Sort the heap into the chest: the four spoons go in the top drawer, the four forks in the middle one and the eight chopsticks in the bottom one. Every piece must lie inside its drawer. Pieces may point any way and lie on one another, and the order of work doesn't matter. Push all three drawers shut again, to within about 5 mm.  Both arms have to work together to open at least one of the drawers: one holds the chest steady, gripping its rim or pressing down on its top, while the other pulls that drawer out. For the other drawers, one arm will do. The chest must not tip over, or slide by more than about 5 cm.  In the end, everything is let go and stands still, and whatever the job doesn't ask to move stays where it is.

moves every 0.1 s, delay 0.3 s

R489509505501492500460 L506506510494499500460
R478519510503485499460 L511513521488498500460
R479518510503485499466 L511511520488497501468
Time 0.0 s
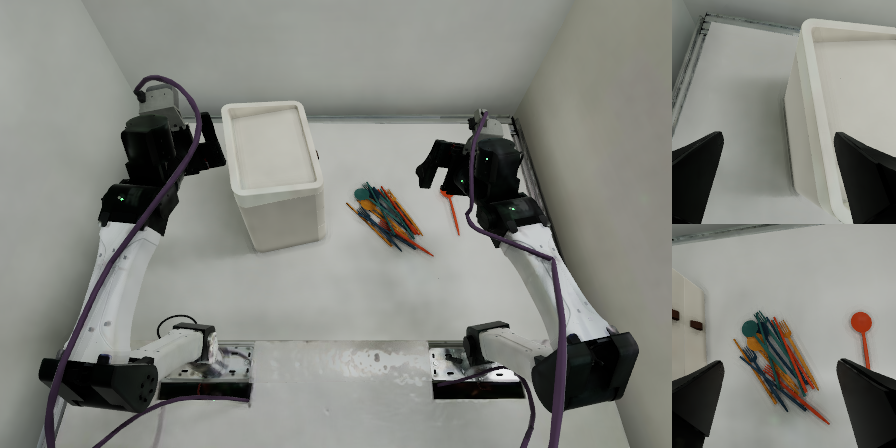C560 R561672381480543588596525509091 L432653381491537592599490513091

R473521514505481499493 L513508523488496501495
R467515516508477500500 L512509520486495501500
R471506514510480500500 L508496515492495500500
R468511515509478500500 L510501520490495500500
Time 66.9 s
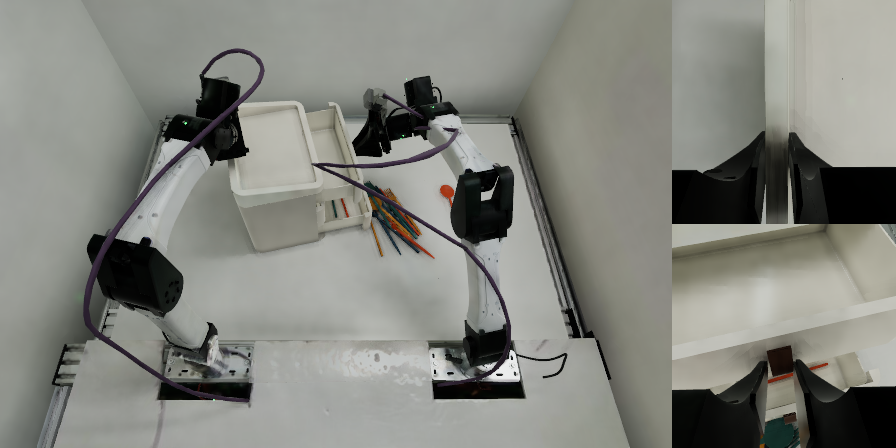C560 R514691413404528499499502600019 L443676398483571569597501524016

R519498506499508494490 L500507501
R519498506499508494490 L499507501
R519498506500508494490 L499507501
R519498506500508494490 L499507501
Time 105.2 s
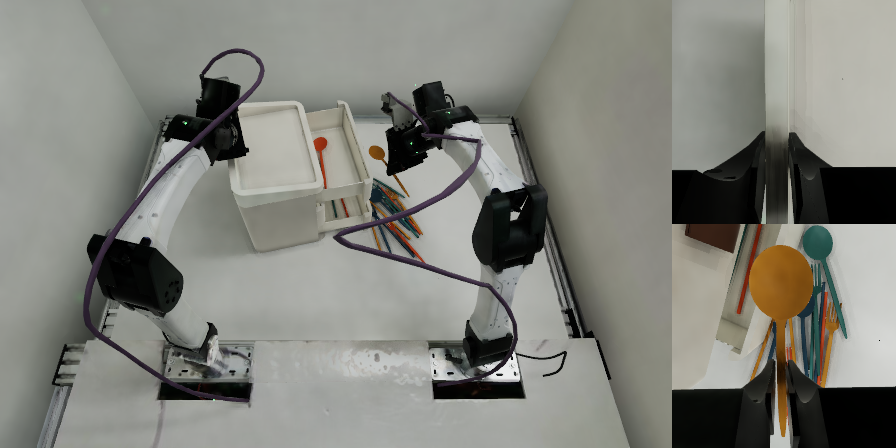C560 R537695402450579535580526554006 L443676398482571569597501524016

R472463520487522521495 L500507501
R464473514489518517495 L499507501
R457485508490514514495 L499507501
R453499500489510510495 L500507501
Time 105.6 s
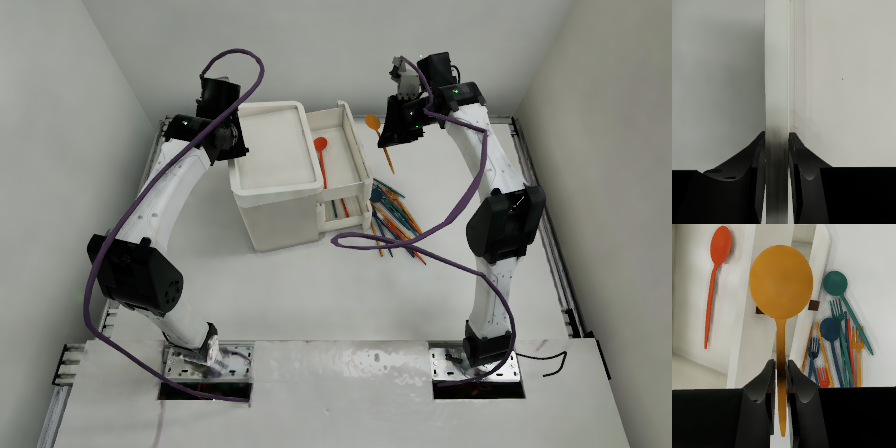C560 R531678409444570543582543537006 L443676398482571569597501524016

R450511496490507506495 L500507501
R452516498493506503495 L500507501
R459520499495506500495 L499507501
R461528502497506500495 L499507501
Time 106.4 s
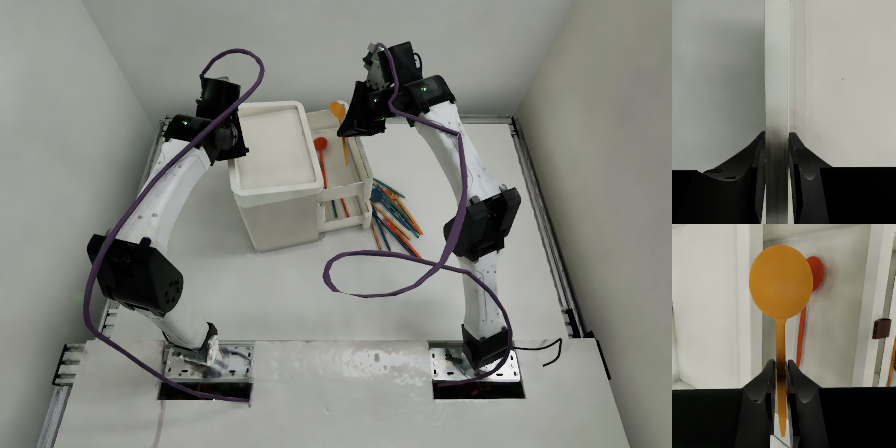C560 R506670406439565544578558523006 L443676398482571569597501524016

R484523510504505502495 L500507501
R486512508505504502495 L500507501
R487503508507503503495 L499507501
R489501507507503503495 L499507501
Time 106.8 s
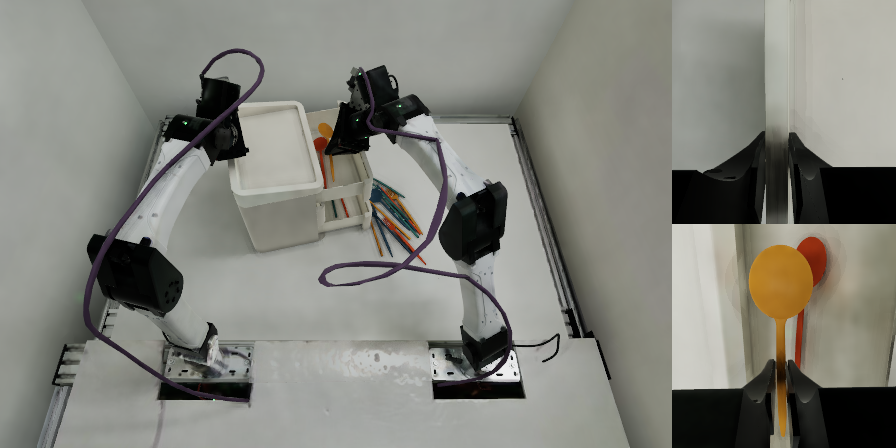C560 R500684405441570541580557518006 L443676398482571569597501524016

R491502506506503502495 L500507501
R493501505505503502495 L500507501
R493500505505502502495 L500507501
R493501504504502502495 L500507501
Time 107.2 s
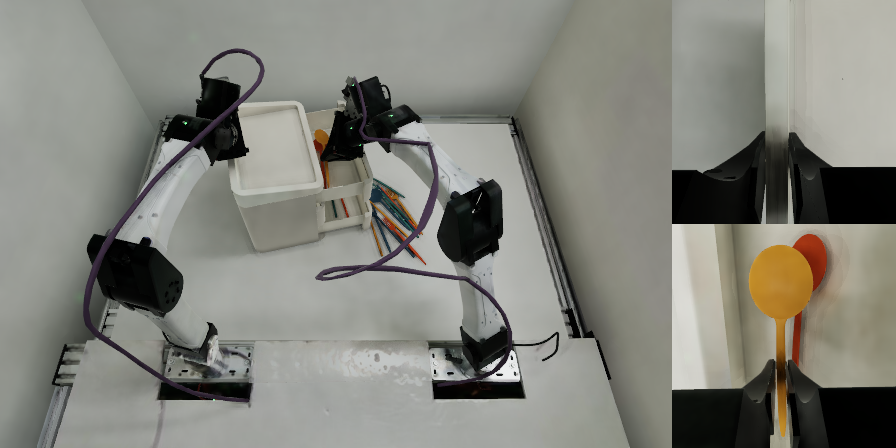C560 R497689405441569542580557518006 L443676398482571569597501524016

R493502503504502502495 L499507501
R494500503504502502495 L500507501
R495499503504502502514 L500507501
R495495503504503502511 L500507501
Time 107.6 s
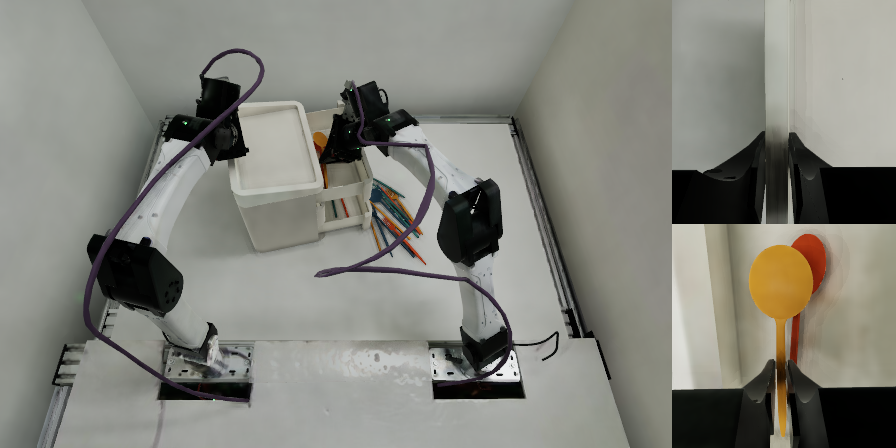C560 R496692406441568543580557518006 L443676398482571569597501524016

R496493504504503502509 L500507501
R496493503504503502500 L499507501
R497494502504502501500 L500507501
R497494502503502501500 L500507501
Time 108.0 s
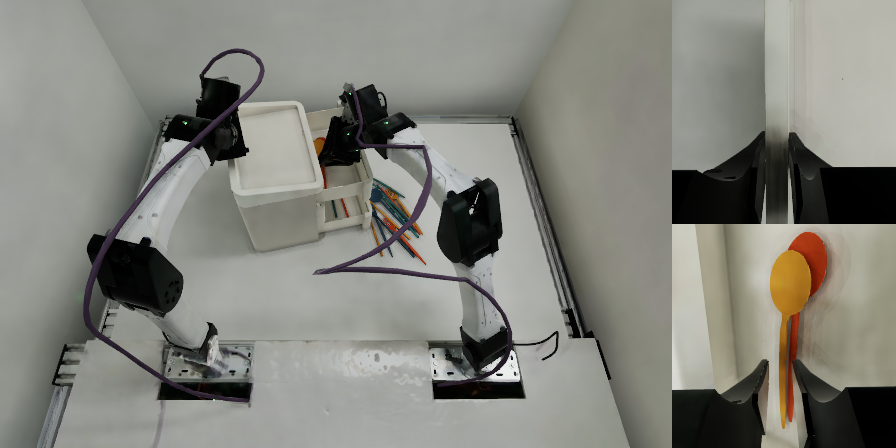C560 R496693406441568543580558518017 L443676398482571569597501524016

R497494502503502501500 L499507501
R497494502503502501500 L499507501
R497494502503502501500 L500507501
R497494502503502501500 L500507501
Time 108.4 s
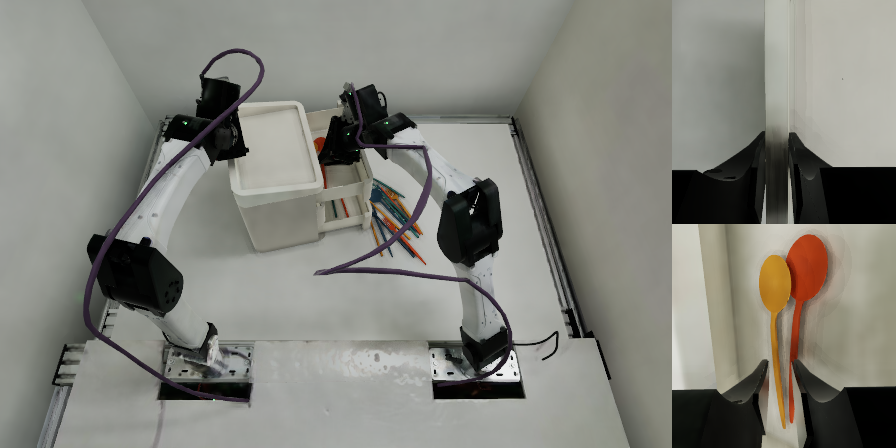C560 R496693406441568543580558518017 L443676398482571569597501524016

R497494502503502501500 L500507501
R497494502503502501500 L500507501
R497494502503502501500 L500507501
R498495501503501501500 L499507501
R499498501 L499507501
L499507501
R500503501 L500507501
R501504501 L500507501
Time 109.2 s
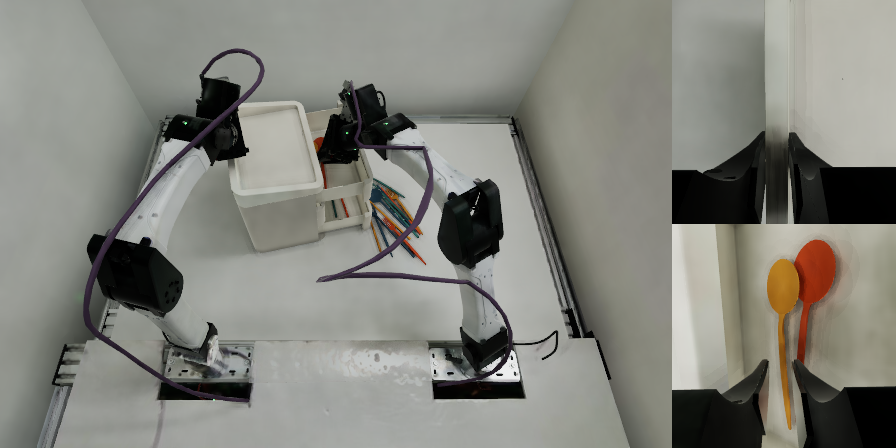C560 R495691406441566546579558519017 L443676398482571569597501524016

R501504500 L499507501
R501503500 L500507501
L500507501
L500507501
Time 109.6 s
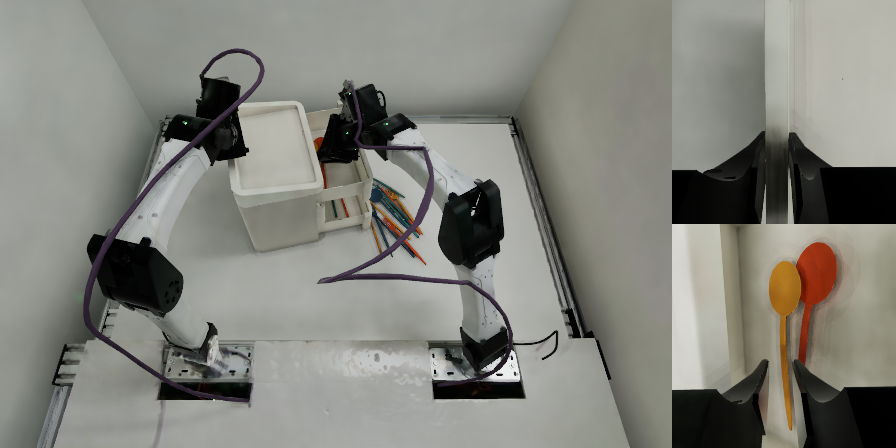C560 R495691406441566546579558519017 L443676398482571569597501524016

L500507501
R505485502 L500507501
R509469503 L499507501
R519454505 L499507501
R527446508 L500507501
R539465509497500498500 L500507501
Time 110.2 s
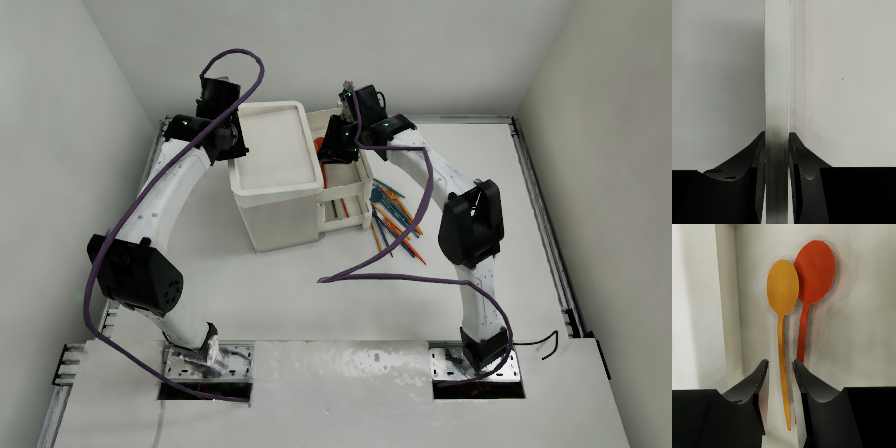C560 R495691406441566546579558519017 L443676398482571569597501524016

R547487508493499496500 L500507501
R542511505490498495500 L499507501
R541527504489496494500 L500507501
R540532504490494494500 L500507501
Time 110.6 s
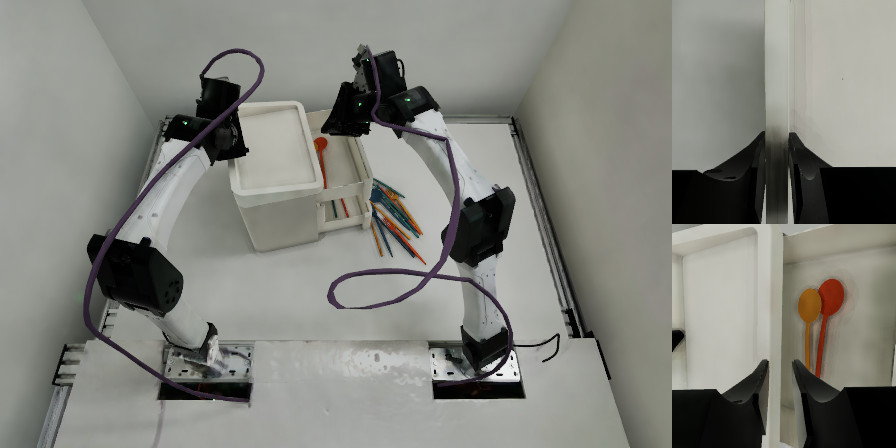C560 R502667410439558554577560522017 L443676398482571569597501524016

R540528505492494495500 L499507501
R538535502495491493500 L499507501
R537542498498489490500 L499507501
R531546493499487489500 L500507501
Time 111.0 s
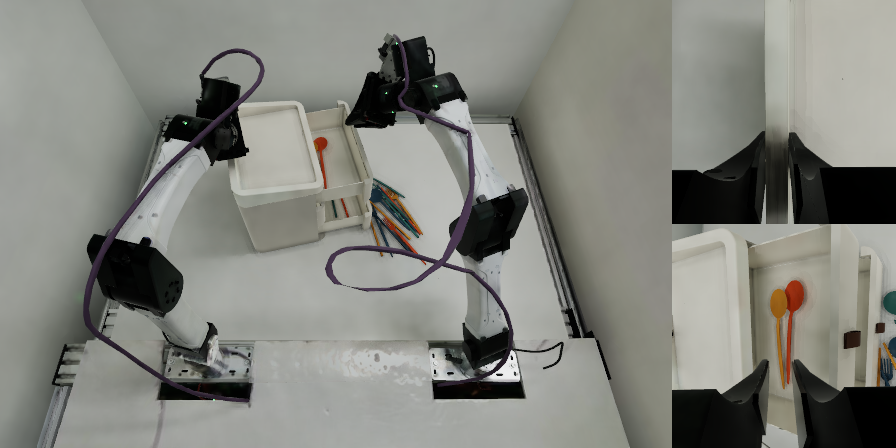C560 R515666412442562553579558519017 L443676398482571569597501524016

R524542488503485487495 L500507501
R518531488509483487495 L499507501
R511521490511484489500 L500507501
R512525492512484488500 L500507501
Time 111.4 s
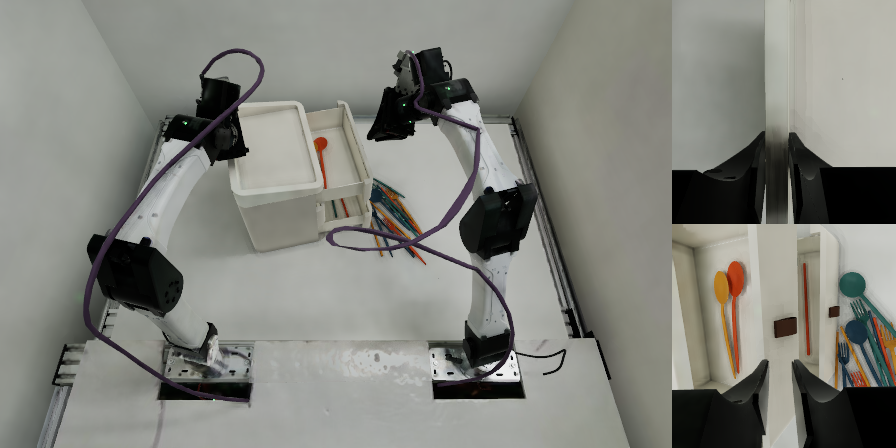C560 R527680411447572545584551519016 L443676398482571569597501524016

R513531494512485486500 L500507501
R512532494510486487500 L500507501
R512535493509486485500 L500507501
R512535493510485485500 L500507501
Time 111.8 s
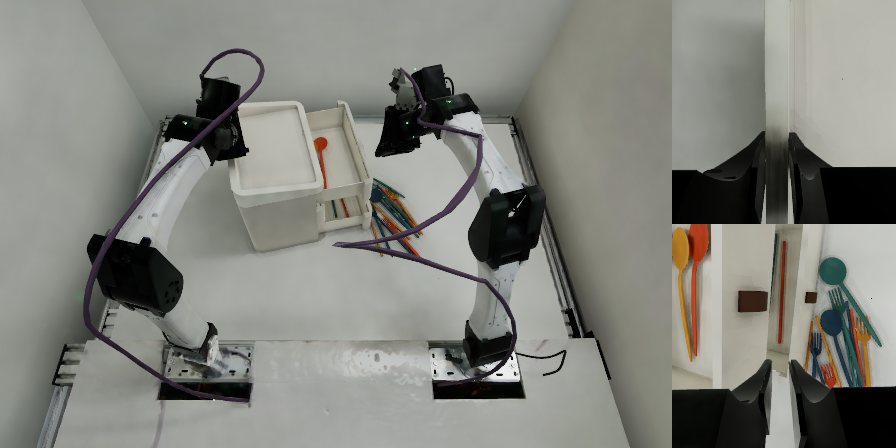C560 R532688406449575543586540533012 L443676398482571569597501524016

R511531493509487486500 L500507501
R512533492510486485500 L500507501
R512535494511486484500 L499507501
R511532495510487486500 L499507501
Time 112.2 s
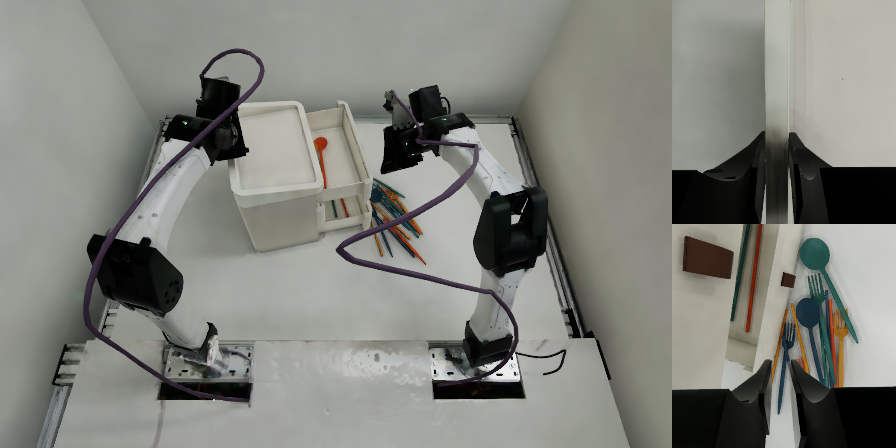C560 R535699402454579541585527544012 L443676398482571569597501524016

R510533496508488487500 L500507501
R508531500507490490500 L500507501
R507530501506491491500 L500507501
R505525500505493493500 L500507501
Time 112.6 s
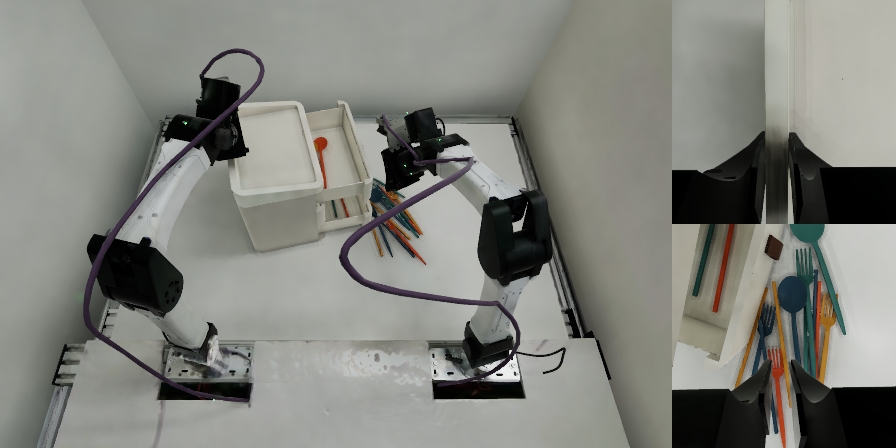C560 R539710397460582541582512555012 L443676398482571569597501524016

R502521502504494495500 L500507501
R501518503503496497500 L499507501
R500517503502497498500 L500507501
R500517502501497499500 L500507501
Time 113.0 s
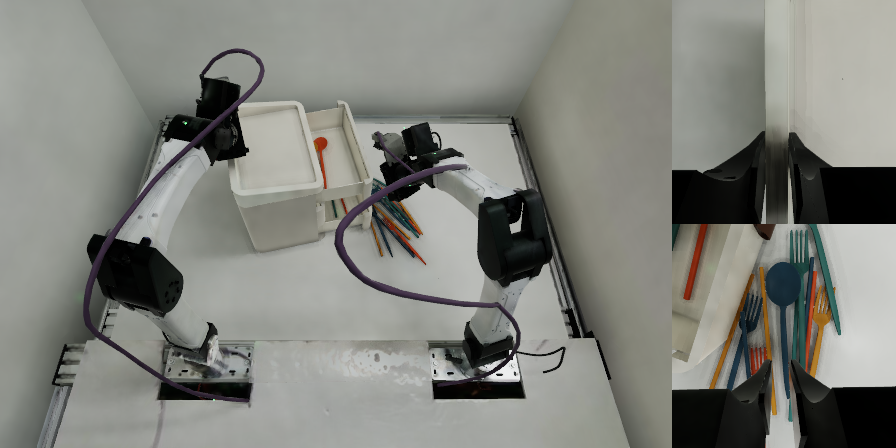C560 R541718396464583542579504561012 L443676398482571569597501524016

R500518501 L499507501
R500519500499497498500 L499507501
R500520499498498498500 L500507501
R500522499498498498500 L500507501
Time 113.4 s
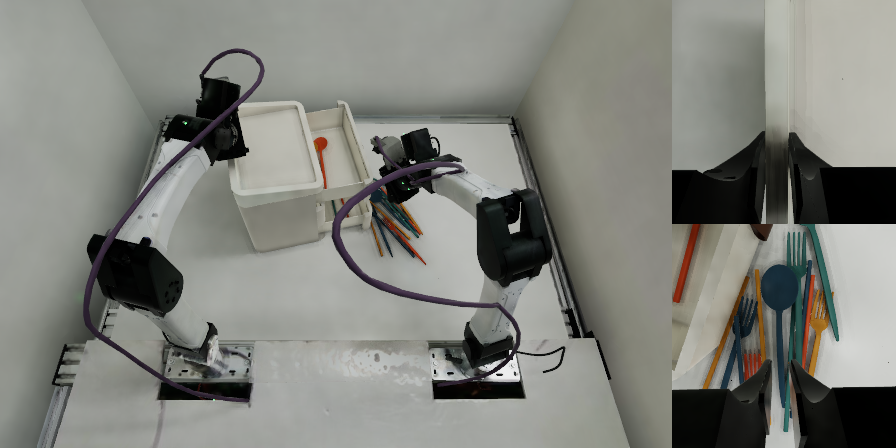C560 R541720397464582545579501562012 L443676398482571569597501524016

R501522498497498498500 L500507501
R501521497496498498500 L500507501
R501519497496498498500 L499507501
R501519497496498498500 L499507501
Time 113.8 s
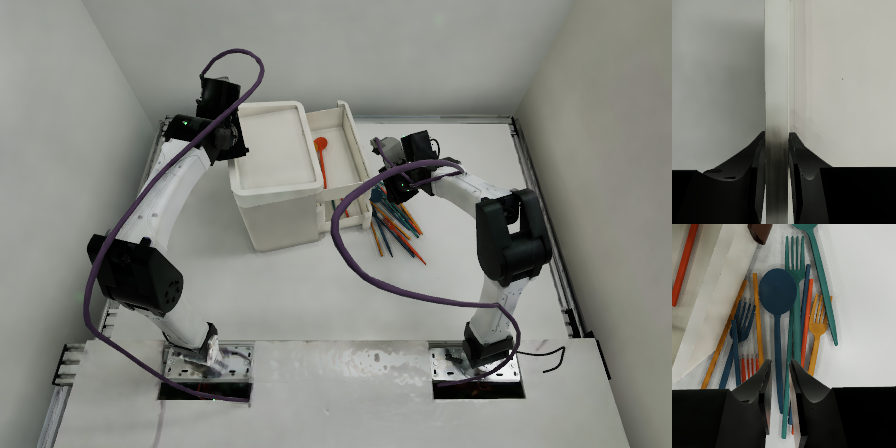C560 R541721397464581546578500562012 L443676398482571569597501524016

R501519496495498498500 L500507501
R501519496495498498500 L500507501
R501519495495498498500 L499507501
R501520495495498498500 L500507501
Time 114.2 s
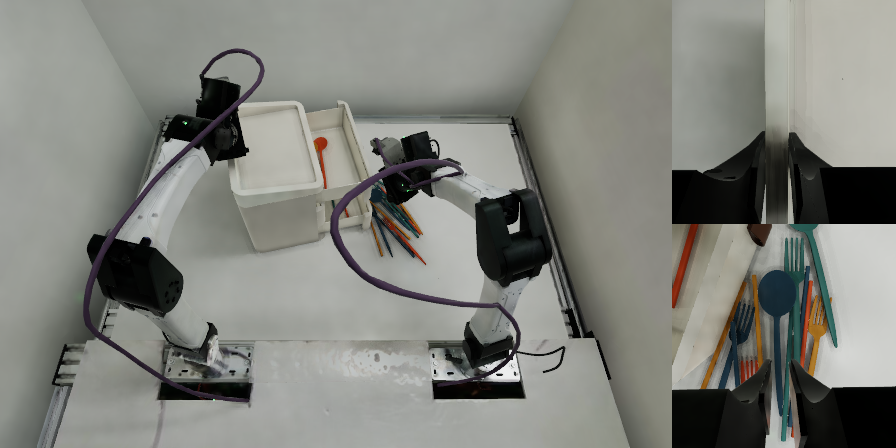C560 R541722398463580547578500562012 L443676398482571569597501524016

R501520495495498498500 L500507501
R502520495495498498500 L499507501
R501519495495498498500 L500507501
R501519495495498498500 L499507501
R501519495495498498500 L500507501
R501519495495498498500 L499507501
R501519495495498498500 L500507501
R501518496495498498500 L500507501
R501514496496498498500 L500507501
R501507497 L499507501
R500502498 L500507501
R500501498 L500507501
